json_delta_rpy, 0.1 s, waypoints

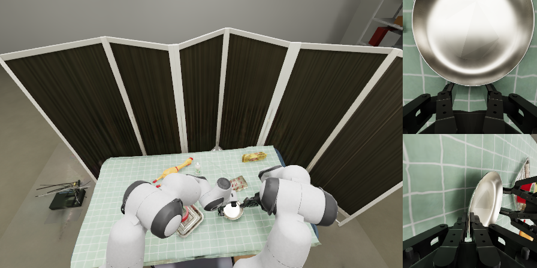R 405 -287 43, -3 74 -67, -5 67 74, 4. L 393 -140 28, 1 0 -100, -100 -6 -1, 40. Camera -58 -17 1161, 70 -2 -71, -4 -100 0

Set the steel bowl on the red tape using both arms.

{"right": {"position": {"x": -2.8, "y": 4.2, "z": 34.3}, "rotation": {"roll": 0.8, "pitch": 1.3, "yaw": 0.2}, "grip": 0.00}, "left": {"position": {"x": -1.5, "y": 16.1, "z": 46.4}, "rotation": {"roll": -0.9, "pitch": 0.6, "yaw": 0.2}, "grip": 0.48}}
